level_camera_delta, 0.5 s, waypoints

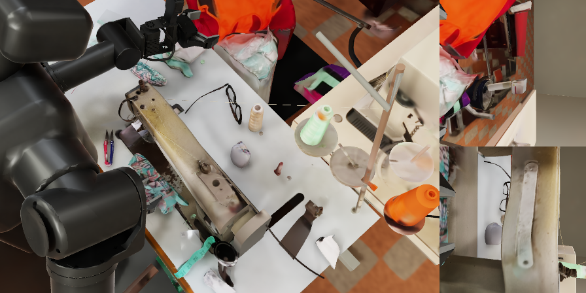R -178 987 343, 75 25 62, 64 0 -77, 52. L -22 935 856, 84 26 48, 50 -3 -87, 107. Camera 1085, 0 90 43, 100 0 0

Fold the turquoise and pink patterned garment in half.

R496502496499500500489
